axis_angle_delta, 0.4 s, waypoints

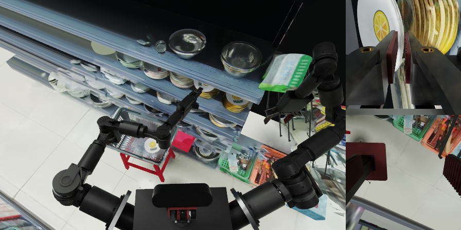R 322 -464 148, -2 1 -100, 1 -100 -1, 86. L 547 -129 117, 80 -55 -26, -21 14 -97, 8. Camera -95 13 962, 50 1 -86, -2 -100 -3

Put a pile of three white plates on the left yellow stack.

right position: 0.0 0.0 0.0
left position: 0.2 -0.4 -0.3; rotation: 0.17 -0.14 -0.98 0.9; gripper: 0.0
